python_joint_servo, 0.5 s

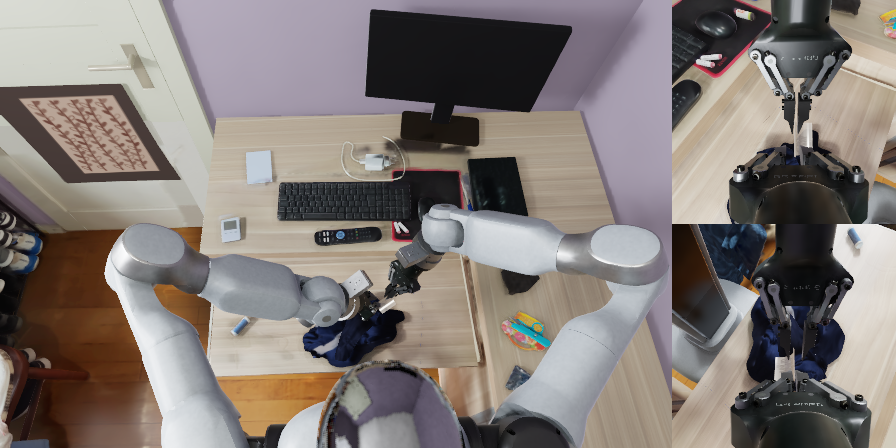R joints -150 -51 84 98 36 -7 -51, 378 -87 133, -20 38 -90, 88 48 0, 4. L joints -27 -61 98 -117 -105 19 -27, 369 -62 129, 25 -47 -85, -88 -47 0, 17. Camera -9 42 1314, 46 0 -89, -4 -100 -1
right.servo_j([-2.610, -0.894, 1.475, 1.702, 0.634, -0.122, -0.886])
right.gripper.move(0.004)
left.servo_j([-0.478, -1.060, 1.714, -2.037, -1.825, 0.335, -0.463])
left.gripper.move(0.017)

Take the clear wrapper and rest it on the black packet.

right.servo_j([-2.578, -0.745, 1.446, 1.740, 0.633, -0.091, -0.902])
right.gripper.move(0.000)
left.servo_j([-0.589, -0.958, 1.784, -2.083, -1.641, 0.399, -0.253])
left.gripper.move(0.042)
